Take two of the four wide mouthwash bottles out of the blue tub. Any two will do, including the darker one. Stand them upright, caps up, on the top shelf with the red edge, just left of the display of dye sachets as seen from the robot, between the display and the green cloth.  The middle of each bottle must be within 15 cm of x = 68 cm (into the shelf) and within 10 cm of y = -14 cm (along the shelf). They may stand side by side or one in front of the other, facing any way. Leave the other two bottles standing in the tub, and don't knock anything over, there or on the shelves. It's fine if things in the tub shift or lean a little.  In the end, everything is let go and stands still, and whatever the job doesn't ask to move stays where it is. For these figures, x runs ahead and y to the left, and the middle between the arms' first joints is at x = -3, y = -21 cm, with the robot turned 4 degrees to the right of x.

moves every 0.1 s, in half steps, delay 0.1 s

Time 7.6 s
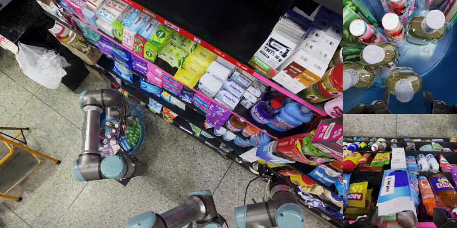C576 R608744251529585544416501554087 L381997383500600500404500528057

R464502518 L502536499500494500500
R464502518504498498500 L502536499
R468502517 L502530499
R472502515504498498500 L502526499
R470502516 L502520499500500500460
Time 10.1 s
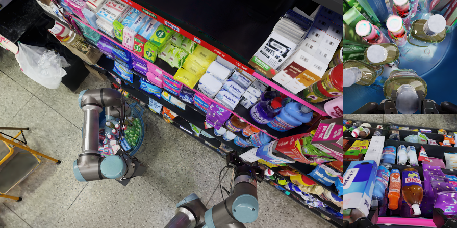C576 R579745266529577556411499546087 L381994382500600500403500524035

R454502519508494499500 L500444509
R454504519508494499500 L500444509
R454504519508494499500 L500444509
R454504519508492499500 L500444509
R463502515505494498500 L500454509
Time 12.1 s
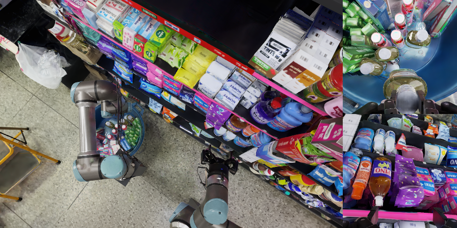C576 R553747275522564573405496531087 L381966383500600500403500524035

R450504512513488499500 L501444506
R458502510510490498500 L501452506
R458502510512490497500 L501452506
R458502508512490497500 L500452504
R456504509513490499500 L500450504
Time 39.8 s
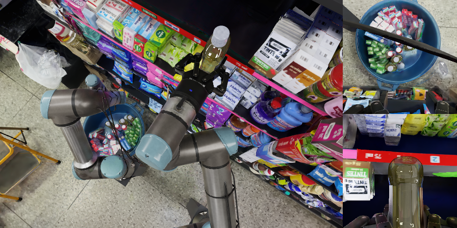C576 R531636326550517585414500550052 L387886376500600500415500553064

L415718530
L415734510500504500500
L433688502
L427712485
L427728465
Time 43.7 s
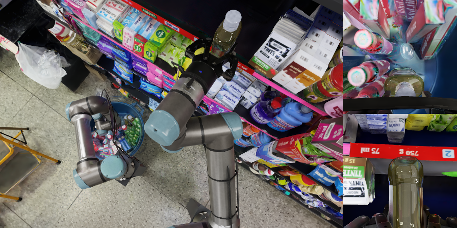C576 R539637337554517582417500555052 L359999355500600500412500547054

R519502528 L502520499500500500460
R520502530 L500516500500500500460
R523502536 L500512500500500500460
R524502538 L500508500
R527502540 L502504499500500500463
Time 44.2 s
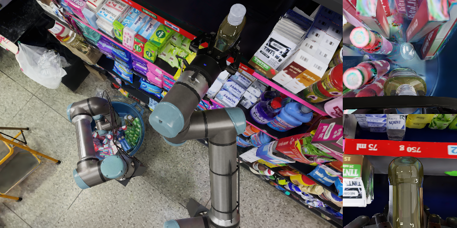C576 R542637341555517582417500556052 L358999355500600500412500547036

R527502540 L503502497500500500464
R528502542 L503502497500500500465
R525502535 L502500499500500500465
R525502535 L502488499
R525502537 L502476499
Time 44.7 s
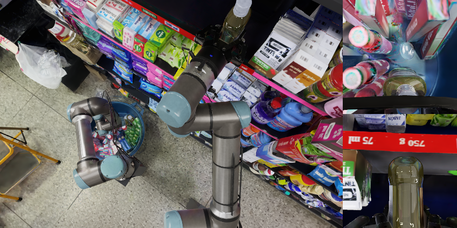C576 R546637347555517582417500556052 L358999355500600501412500547035

R526502539 L502464499
R527504540 L500454504
R527504540 L500448509
R528504542 L499446507
R528504542 L499446507
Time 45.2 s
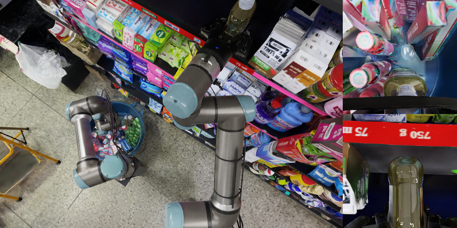C576 R550638353555517582417500556052 L359999354500600500412500547035

R528502542 L499446507
R522502534 L499456507
R521504532 L499458507
R521506532 L499458507
R520512530 L499454507
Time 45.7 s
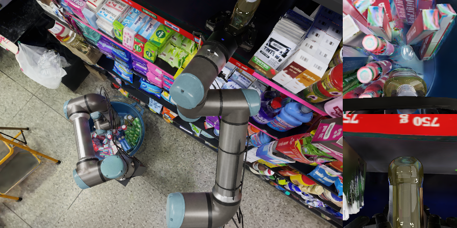C576 R554638358555517582417500556052 L359994354500600500412500547035

R519520528 L499452507
R514526522 L499450507
R509528516 L499450507
R505528511 L499450507
R503518503 L499450507
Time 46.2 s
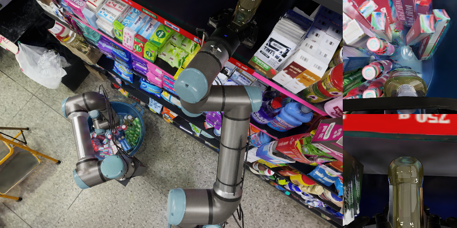C576 R556641362555518582417500556052 L359988354500600500412500547035

R502510499 L499456507
R502504499 L499460507
R501502497500500500514 L499460507
R501504497500500500513 L499456507
R502504499500500500513 L499456507
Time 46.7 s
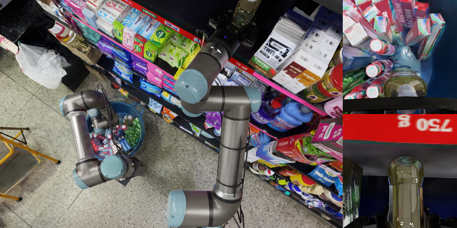C576 R556643362555517582417500556052 L359982354500600500412500547035

R498504495500500500513 L499452507
R494504492500500500513 L501452506
R487502482 L501450506
R481502473 L501448506
R474500468 L501446506
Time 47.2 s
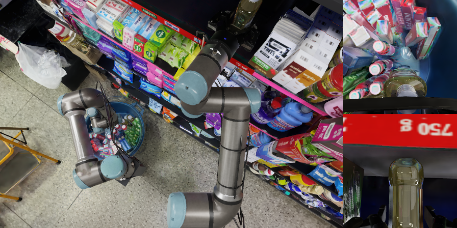C576 R556643361555517582417500556065 L359976354500600500412500547035

R472500462 L499446507
R471500460 L499446507
R470500459 L499446507
R470500459 L501446506
R470500459 L500444504
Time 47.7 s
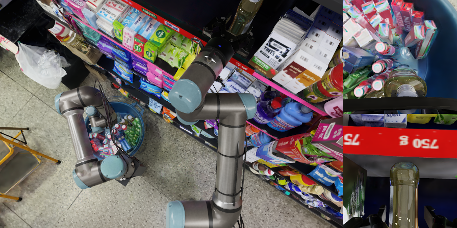C576 R552643356555517582417500556065 L359968354500600500412500547035

R476500467 L500456504
R476500467 L500456504
R476500467 L500456504
R475500463 L500452504
R472500462 L501448506
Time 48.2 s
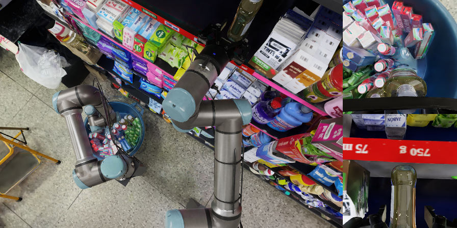C576 R549643350555517582417500556065 L359962354500600500412500547035

R471500460 L501446506
R470500459 L501446506
R475500465 L500454504
R475500465 L502456504
R476500467 L503456503
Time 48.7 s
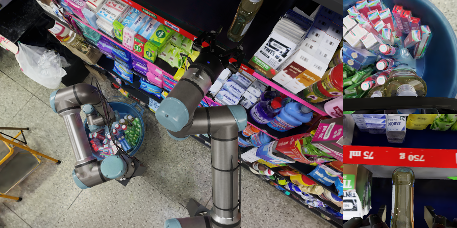C576 R545643345555517582417500556065 L359955354500600500412500547035

R480500476 L503464503
R480496476 L507464501
R482494475 L509466500
R484492479 L509470500
R485492481 L509472500
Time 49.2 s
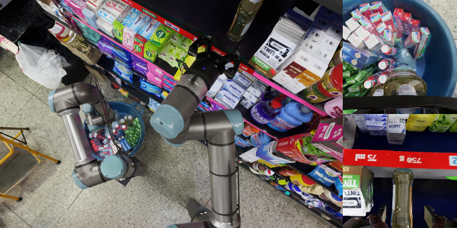C576 R542642341555517582417500556065 L359950354500600500412500547035

R485490482 L509474500
R485486481498500501523 L511468500
R482480475498500501523 L514462498
R481474472500500500523 L518458496
R479470468500500500523 L519454494
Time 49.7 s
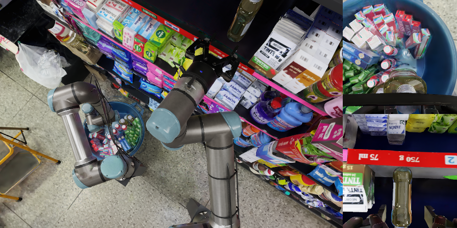C576 R540641338555518582417500556069 L361946353500600500412500547035

R476468467500500500515 L519452494
R481472472 L517458494
R486480478 L513468499
R490488487 L509478500
R494494492 L505486502
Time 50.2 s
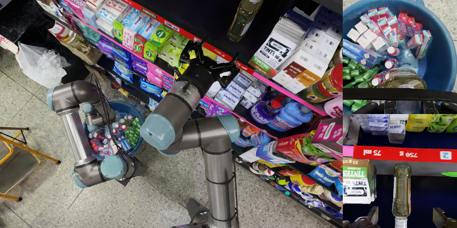C576 R537637334555518582417500556087 L363940351500600500412500547035

R496496495 L502492505
R497498497 L502494505
L501494506
L500496504
L500496504
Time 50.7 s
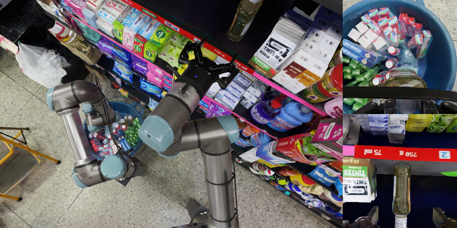C576 R536636333555518582417500556087 L364939351500600500412500547035

hold
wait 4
R501502502
R496510502500498500500
R493520503500494500500
R486536502498490501500
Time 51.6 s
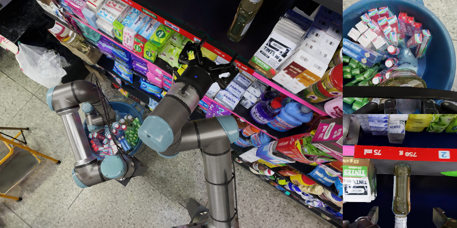C576 R536636333555517582417500556087 L364939352500600500412500547035

R481550502498486501500
R473568499498482501500
R467584495498478501500
R462602489498472501500
R457620482498470501500
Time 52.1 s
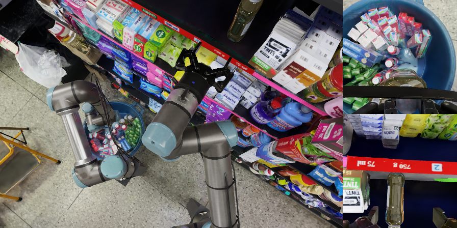C576 R533644333548518586413500549087 L364939352500600500412500547035

R452636471498466501500
R447652460499464503500
R442666449499462503500
R440680435498460501500
R436692421498460501500
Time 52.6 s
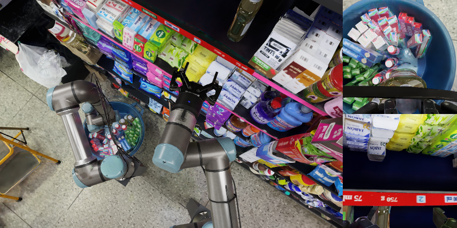C576 R525664329532519593406499533087 L364939352500600500412500547035

R436700406500460500500
R434706394500460500500
R434710383500460500500
R434710374502460499500
R435708367502460499500
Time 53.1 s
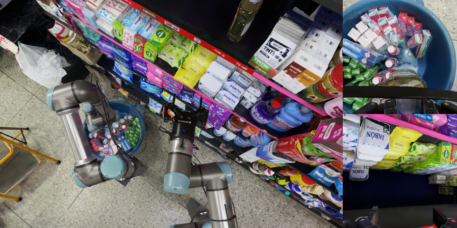C576 R516694315512520597401499513087 L364939352500600500412500547035

R438702363502462499500
R440692363502464499500
R444680367502468499500
R449664374502470499500
R454646385502474499500
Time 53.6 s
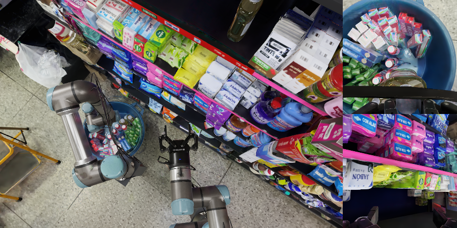C576 R506723295493518598400500493087 L364939352500600500412500547035

R461624399502478499500
R469600417502482499500
R479572439502488499500
R486548460500492500500
R492528477
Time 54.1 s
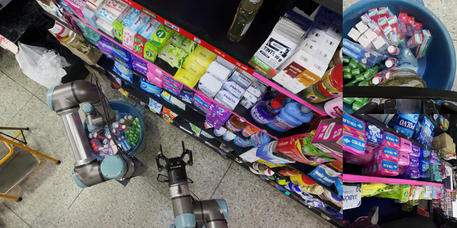C576 R501740281483517597402500483087 L364939352500600500412500547035

R497516488
R498508495
R499504498
hold
hold
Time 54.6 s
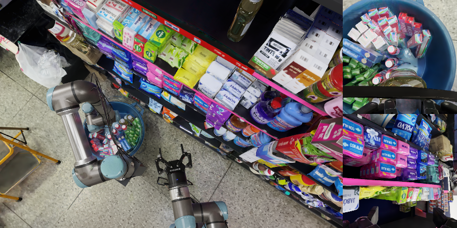C576 R500743279481518597402500481087 L364939352500600500412500547035

hold
L501494502
L507478510500502500490
L514452520500504500490
L524418533500508500490
L534384546500512500490
L547352551500514500490
L561324552500516500490
L573300546500520500490
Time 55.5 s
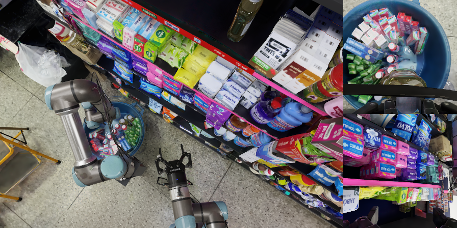C576 R500743279481518597402500481087 L367926357500600500414500551035

L585282532500520500490
L595270516500522500490
L603264495500524500490
L608266471500526500490
L610274448500526500490
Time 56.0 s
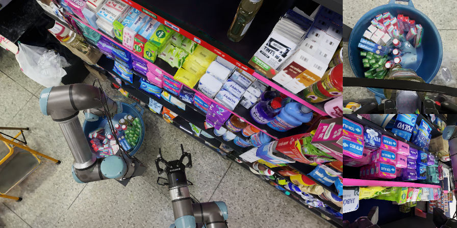C576 R500743279481518597402500481087 L380894361500600500420500560035

L607288425500526500490
L602306405500526500490
L594326392500526500490
L584350381500524500490
L573374375500524500490
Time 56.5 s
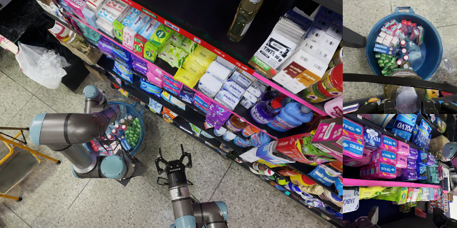C576 R500743279481518597402500481087 L395862351500600500429500570035

L562398375500522500490
L549420381500520500490
L539440392500518500490
L530456405500516500490
L523470424498512501490
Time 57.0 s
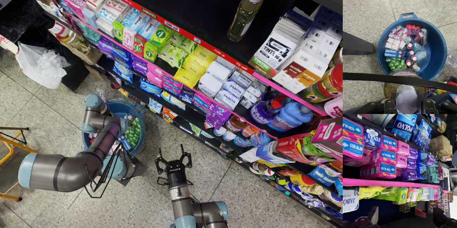C576 R500743279481518597402500481087 L404847333500600500437500578035

L515482445498510501490
L510490465
L505496478
L503498488
L501500493
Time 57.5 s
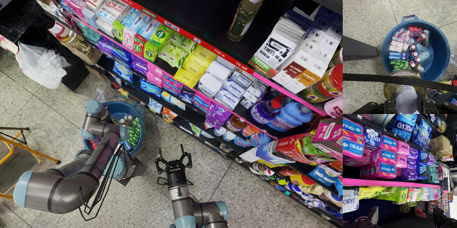C576 R500743279481518597402500481087 L407844325500600500441500581035

hold
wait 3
L505494506
L521480523
L550458548502504499490
L589426576502508499490
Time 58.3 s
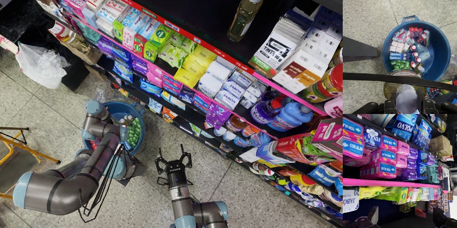C576 R500743279481518597402500481087 L408843325500600499441500581035

L631394595502514499490
L675358605500518500490
L649380582500514500490
L680354572500516500490
L711328554500518500490
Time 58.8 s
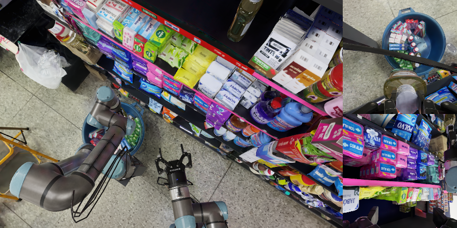C576 R500743279481518597402500481087 L426829338500600500447500585035

L675356537502516499490
L707324516502518499490
L655366502502514499490
L685330478500518500490
L707296443500520500490
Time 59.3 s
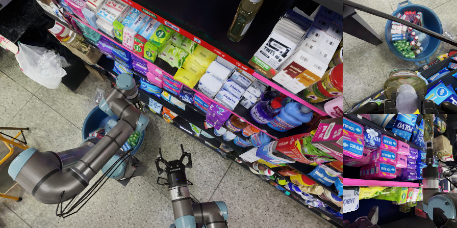C576 R500743279481518597402500481087 L454806343500600500454500589035

L671328447500518500490
L683296410499520498490
L629348426499514498490
L637320394499518498490
L631296362500520500490
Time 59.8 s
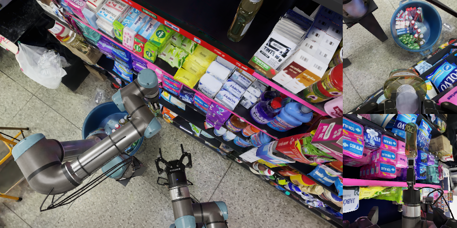C576 R500743279481518597402500481087 L480779334499600500463500593035

L603332383500516500490
L591314358500518500490
L570312345500518500490
L552306334502520499490
L533348369501516497490
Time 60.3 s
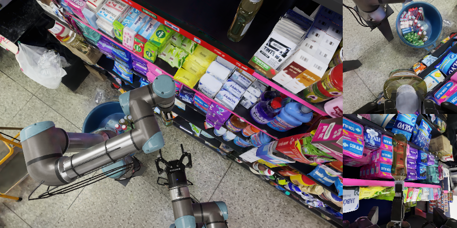C576 R500743279481518597402500481087 L496752315499600500472500596035

L514358375501516497490
L501376392499514498490
L494392404500512500490
L490414425500508500490
L492442449
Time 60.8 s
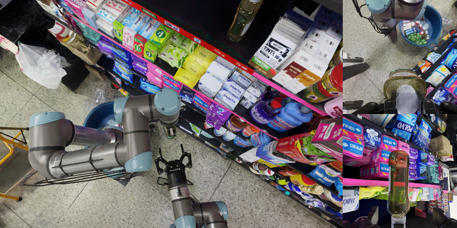C576 R500743279481518597402500481087 L499731296500600500479500598035

L495464469
L498480486
L499490494
L501494497
hold
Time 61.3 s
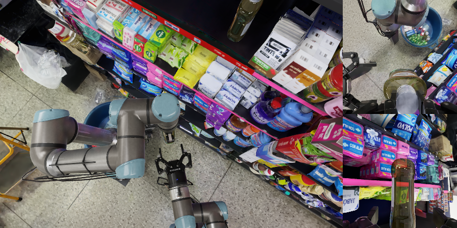C576 R500743279481518597402500481087 L498726291500600500481500598035

hold
hold
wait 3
R499502512
R497506523
R496508535
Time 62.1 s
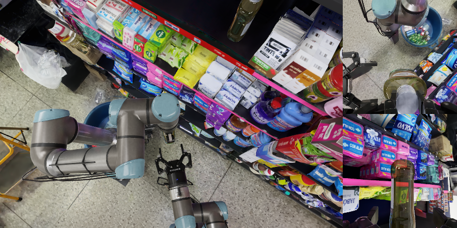C576 R500743279481518597402500481087 L498725291500600500481500598035

R495508542
R495508546
R493508547
R491508548
R492508545
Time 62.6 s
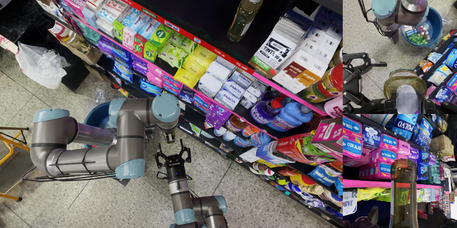C576 R499745285481518597402500481087 L498725291500600500481500598035

R492508545
R493510547
R492508541
R493508538500500500460
R493506534500500500460
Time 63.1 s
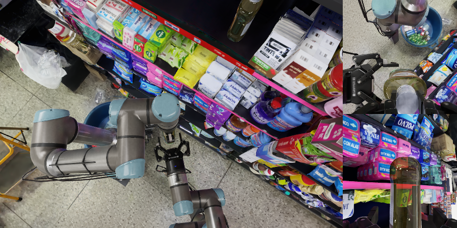C576 R498746292481518597402500481087 L498725291500600500481500598035

R496504524500500500460
R496502515
R497500508502500499460
R498498505502500499460
R499498503500500500460
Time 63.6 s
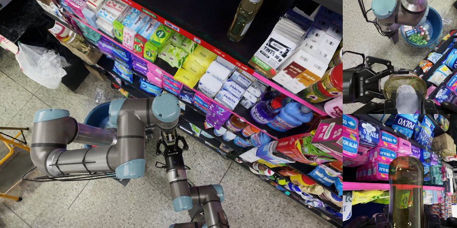C576 R498747295482518597402500481053 L498725291500600500481500598035

R499498503500500500460
R498498501500500500460 L500498500500500500529
L500494500500500500529
L498482501500500500529
L499472503500500500529
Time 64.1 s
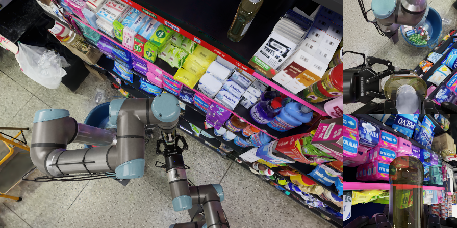C576 R498747295482518597402500481052 L498725291500600500481500598039

L500462504500500500521
L500464504500500500505
L498464510
L493466514
L490468522
